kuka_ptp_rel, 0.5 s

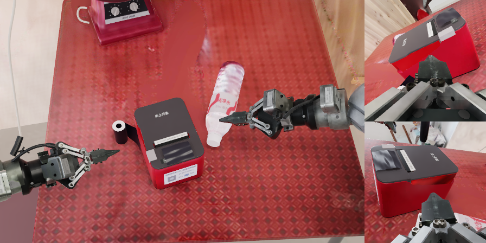R joints -155 -44 94 64 66 29 -46, 612 -91 117, 20 89 -40, 95 -8 29, 0. L joints 39 -52 -12 -79 -16 -24 61, 555 129 109, 36 -91 -22, -82 -20 -53, 0. Camera 113 20 914, 53 -3 -85, -5 -100 0

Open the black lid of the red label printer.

R: PTP_REL {A1 -1.41, A2 -3.37, A3 -0.03, A4 -4.02, A5 0.01, A6 2.88, A7 -1.67}
L: PTP_REL {A1 -1.97, A2 -1.76, A3 1.50, A4 2.40, A5 1.51, A6 -2.02, A7 0.76}
